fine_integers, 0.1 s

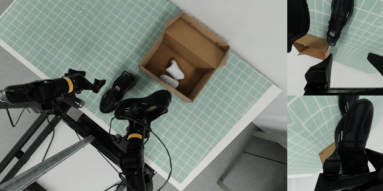R 254 -87 206, 56 32 -77, 25 82 52, 82. L 244 160 222, 51 -10 -85, -26 93 -26, 99. Camera 289 -78 861, 5 4 -100, 63 -78 0
25358,-8715,20567,5355,24978,6248,8243,24421,16021,22161,-4403,25817,-2566,9875

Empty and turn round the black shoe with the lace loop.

23380,-8824,18659,4120,25717,4961,4254,24423,16020,22162,-4389,25833,-2551,9939
